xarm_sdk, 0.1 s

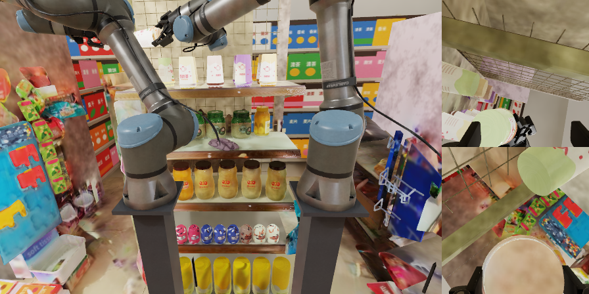R 469 332 209, 36 87 -35, -65 -4 -76, 76. L 493 511 244, 40 -91 -8, 25 3 97, 88. Camera -565 2 112, 93 6 -36, 5 -100 -3
right.set_servo_cartesian([468.8, 331.9, 208.7, -114.7, 33.1, -36.5])
right.set_gripper_position(736)
left.set_servo_cartesian([492.5, 511.4, 244.2, 94.5, 14.1, 24.9])
left.set_gripper_position(850)

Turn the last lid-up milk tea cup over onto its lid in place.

right.set_servo_cartesian([468.8, 331.9, 209.0, -114.6, 33.2, -36.5])
right.set_gripper_position(350)
left.set_servo_cartesian([488.3, 496.0, 237.6, 95.7, 16.9, 25.7])
